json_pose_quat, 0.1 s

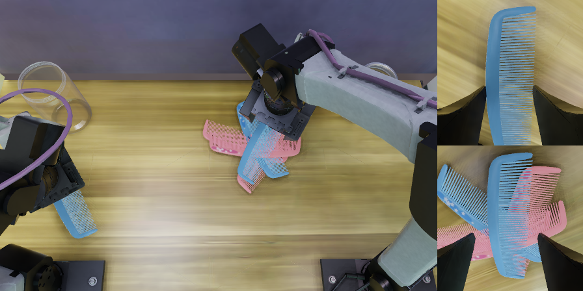R 299 -118 62, 26 -15 -95, -51 -86 0, 72. L 175 295 57, 43 25 -87, 49 -87 -1, 53. Camera 2 -1 717, 36 -1 -93, -1 -100 1
{"right": {"position": [0.299, -0.118, 0.062], "rotation": [0.040, 0.953, -0.261, 0.147], "gripper": 0.072}, "left": {"position": [0.175, 0.295, 0.057], "rotation": [0.069, -0.936, -0.244, -0.246], "gripper": 0.053}}

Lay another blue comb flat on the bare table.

{"right": {"gripper": 0.073}, "left": {"position": [0.175, 0.296, 0.057], "rotation": [0.068, -0.934, -0.246, -0.249], "gripper": 0.043}}
